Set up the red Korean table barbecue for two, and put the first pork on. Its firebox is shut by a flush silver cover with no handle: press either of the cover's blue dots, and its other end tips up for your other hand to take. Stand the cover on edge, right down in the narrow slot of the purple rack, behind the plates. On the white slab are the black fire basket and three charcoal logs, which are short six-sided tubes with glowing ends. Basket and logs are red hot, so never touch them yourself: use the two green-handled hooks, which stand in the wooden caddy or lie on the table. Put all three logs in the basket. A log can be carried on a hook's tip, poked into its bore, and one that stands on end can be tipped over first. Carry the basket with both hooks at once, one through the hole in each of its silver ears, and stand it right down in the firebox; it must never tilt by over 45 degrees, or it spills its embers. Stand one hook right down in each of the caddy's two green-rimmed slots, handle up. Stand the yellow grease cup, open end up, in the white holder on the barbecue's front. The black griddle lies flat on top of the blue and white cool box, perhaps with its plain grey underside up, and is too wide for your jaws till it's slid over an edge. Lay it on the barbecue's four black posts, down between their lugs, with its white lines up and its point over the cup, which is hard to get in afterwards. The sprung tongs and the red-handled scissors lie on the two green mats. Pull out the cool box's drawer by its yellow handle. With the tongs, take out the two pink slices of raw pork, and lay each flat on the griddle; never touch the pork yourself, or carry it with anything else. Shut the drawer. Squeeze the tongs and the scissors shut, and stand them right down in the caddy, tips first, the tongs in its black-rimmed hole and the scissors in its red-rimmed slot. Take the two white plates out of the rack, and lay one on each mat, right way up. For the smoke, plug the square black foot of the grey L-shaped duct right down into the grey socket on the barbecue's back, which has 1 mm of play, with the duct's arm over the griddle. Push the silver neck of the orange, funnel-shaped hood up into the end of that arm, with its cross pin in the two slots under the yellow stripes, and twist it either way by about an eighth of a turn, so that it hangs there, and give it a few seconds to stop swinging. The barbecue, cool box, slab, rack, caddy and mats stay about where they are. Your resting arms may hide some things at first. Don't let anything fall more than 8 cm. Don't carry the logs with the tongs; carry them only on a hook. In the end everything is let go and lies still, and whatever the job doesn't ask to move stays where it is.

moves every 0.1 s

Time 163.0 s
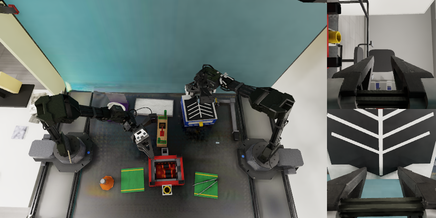C564 R545736384501600497401500490046 L488707296559500419500400499026

R501501509
R502504507
R502506507
R502505506
R502505506
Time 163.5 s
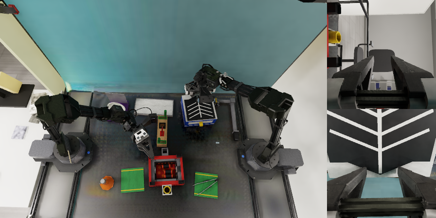C564 R545736385500600497401500490046 L488707296559500419500400499026

R503505505
R503505506
R503505505
R503505505
R502505506
R503505506
R503505505
R503504506
R502504505
R503505505
R503505505
R502500503
R501496501
R502495504
R503495506
R503495507
R501496507
R501497506
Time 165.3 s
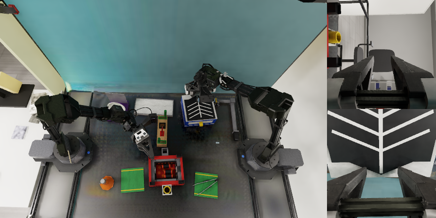C564 R545735385501600496401501490046 L488707297559500419500400499026

R501497507
R501497505
R501498503
R500502501
R500505501
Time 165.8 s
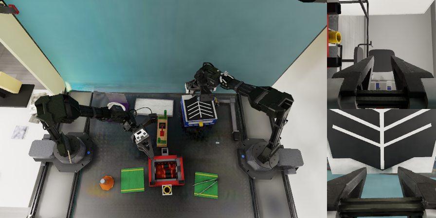C564 R546735386501600497400500490046 L488707297559500419500400499026

R500507501
R500509499
R501508498
R502506498
R502505496
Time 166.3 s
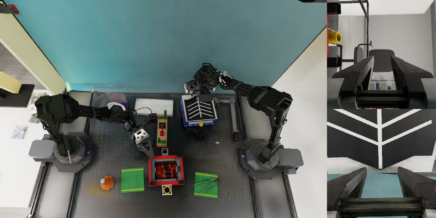C564 R545736387500600498400499490046 L488707297559500419500400499026

R503505497
R503505496
R503505497
R502503497
R502502498
R501501498
R501502498
hold
R500498497
R499496496500499501500
R499495494
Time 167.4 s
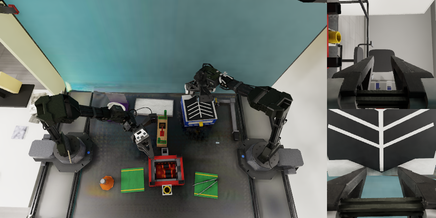C564 R545737387500600497400500490046 L488707296559500419500400499026

R497492493501499501500
R496489493501499502500
R496489492
R497491490
R497491492
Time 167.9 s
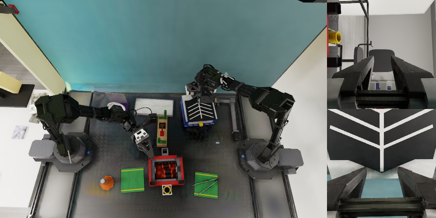C564 R546736385500600497401500490046 L488707296559500419500400499026

R496492491
R496493490
R496493490
R496493490
R496493490
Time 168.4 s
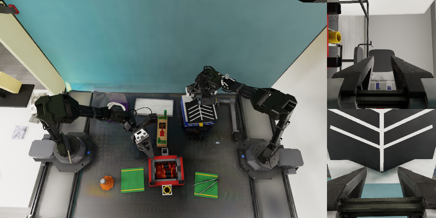C564 R546736382500600497401500489046 L488707296559500419500400499026

R497494491
R498496492
R498498493500500501500
R499499494
R499501493499501500500
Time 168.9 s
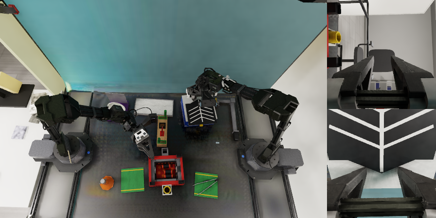C564 R547737380500600497401499489046 L488707296559500419500400499026

R499500494
R498500494
R498500494
R498500495
R498500495
R498500495
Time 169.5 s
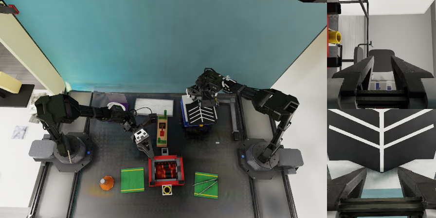C564 R547737380500600497400499490046 L488707296559500419500400499026

R498500495
R498500495
R497488498
R497477501
R482468504503499506500
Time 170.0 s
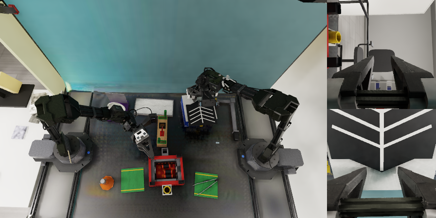C564 R547735379501600494400500490046 L488707296559500419500400499026

R467463507506499513500
R448459505509498521500
R435456503511498527500
R429452499511497530500
R427449496511497531500
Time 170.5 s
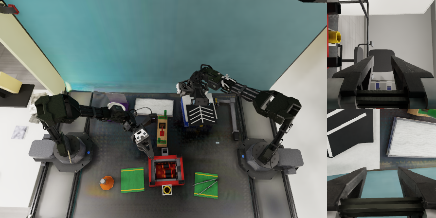C564 R528724379476597502404476488046 L488707296559500419500400499026

R430444493510498531500
R432442489510499532500
R435438484509499533496
R437433481509500534500
R443430478508502534494
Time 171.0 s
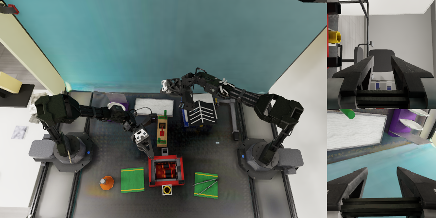C564 R500707373438577512422440482043 L488707296559500419500400499026

R447428476507503535500
R454429471505506536495
R461431469503509536500
R474436470500514534495
R483443470497517533500
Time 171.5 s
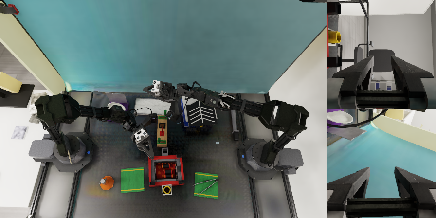C564 R479681359410535526460410485035 L488707296559500419500400499026

R497452472494519533494
R506458471493519533500
R520472475492521530494
R531485480491524526500
R546505488491528519494
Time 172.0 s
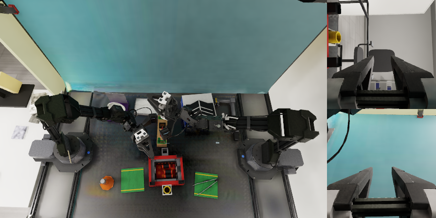C564 R484674348415505553496400503027 L488707296559500419500400499026

R556517493491530515500
R562527496493530508500
R565531497495530505500
R566532498497528501500
R567532497499527499500
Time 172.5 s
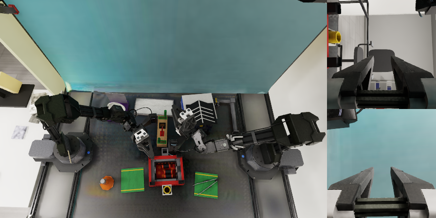C564 R511690345445506584504401510024 L488707296559500419500400499026

R568529497501526498500
R569528496502525497500
R568525495504524497500
R567523493506524496500
R555524493506519497500
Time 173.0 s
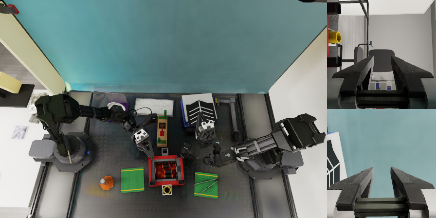C564 R541703343480505598502400506024 L488707296559500419500400499026

R543526494506515497500
R524540496505508498500
R512555498504504499500
R503564499503501499500
R500565499
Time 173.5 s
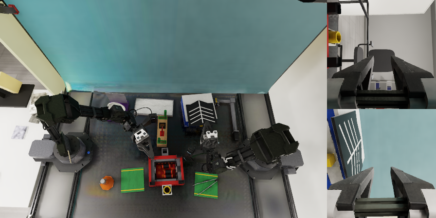C564 R550724341491502600501400502024 L488707296559500419500400499026

R498553499
R497539499
R497520499
R496508499
R497501499
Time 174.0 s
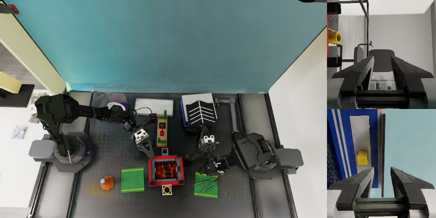C564 R551737341491501600498400501024 L488707296559500419500400499026

R497499499
R496499499
R497499499
R497498499
R498498499
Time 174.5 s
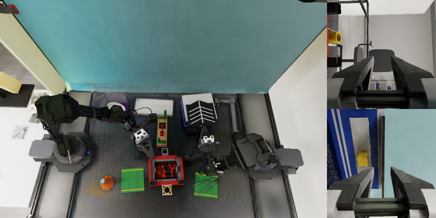C564 R550737341491501600500400501024 L488707296559500419500400499026

hold
hold
hold
R500500507
R501499514499501501500
R502499519
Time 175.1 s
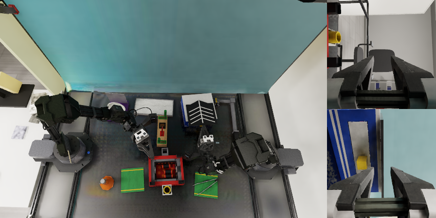C564 R549737342489500599501400500024 L488707296559500419500400499026

R503499522
R502499520
R502498518
R502498512
R503498507
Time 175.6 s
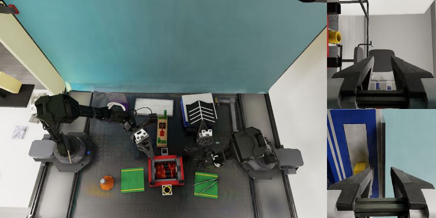C564 R549737349491501600501400501024 L488707296559500419500400499026

R504498504
R504498503
R504498502
R502499502
R501499501500500500476
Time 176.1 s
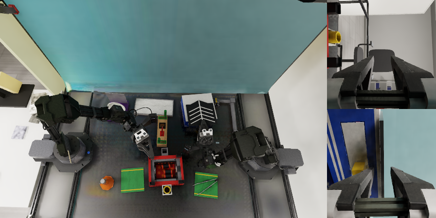C564 R549737350491501600501400501018 L488707296559500419500400499026

R501499501501500500476
R500500500500500500490
hold
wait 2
R500493500
R501487500
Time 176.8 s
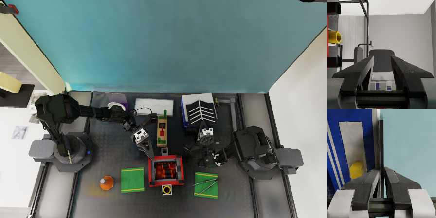C564 R549736350491501600501400501004 L488707296559500419500400499026

R500483500
R500482500
R500488500
R500494499
R500498499
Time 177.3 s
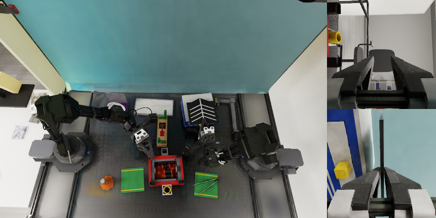C564 R550731350491501600502400502004 L488707296559500419500400499026

hold
hold
hold
hold
hold
R498498500
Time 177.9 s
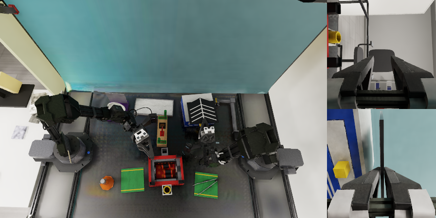C564 R550731350491501600501400501004 L488707296559500419500400499026

hold
hold
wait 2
R498496497500493500497
R496493496500487500497
R495488494500478500497
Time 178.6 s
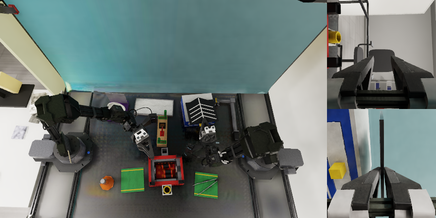C564 R549729350485501599500400501004 L488707296559500419500400499026

R494485492500471501497
R493483491500468500497
R493484490500466500497
R494484490501467500497
R494485490501467499497
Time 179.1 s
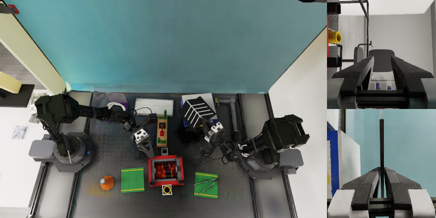C564 R545719346437499578502400500004 L488707296559500419500400499026

R494486488501466498497
R494487488501466498497
R493488486501466498497
R492490485501466498497
R492492483501466497497
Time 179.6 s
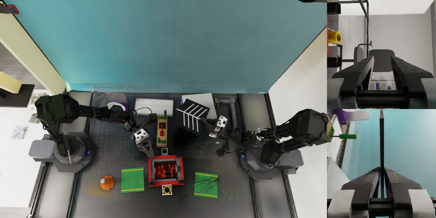C564 R542712340407497538503400500004 L488707296559500419500400499026

R491493481501465496497
R489492481501464496497
R488492483502465497497
R487493483502466498497
R486493482501466498497
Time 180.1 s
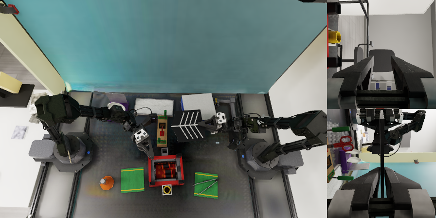C564 R537706331401499485501400499004 L488707297559500419500400499026

R485494480500466498497
R484495480499467498497
R482496478499467499497
R480498474499467499497
R475501467499467499497
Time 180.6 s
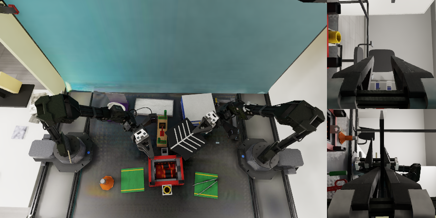C564 R532704321419500442501400498004 L488707297559500419500400499026

R471502462499467499497
R468506458498473499497
R466509457498479499497
R470508465498488499497
R475507473498494499497
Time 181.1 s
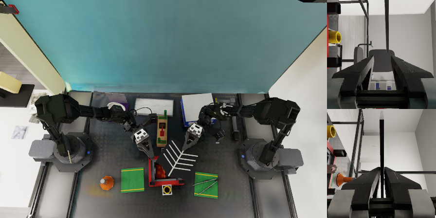C564 R520706301449501414501400499004 L488707297559500419500400499026

R482504488
R488503498
R492501503
R493501503
R493502503
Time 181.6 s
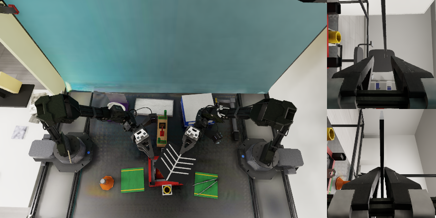C564 R518706299450500413501400499004 L488707297559500419500400499026

R492501503
R494501502
R497501501
hold
hold
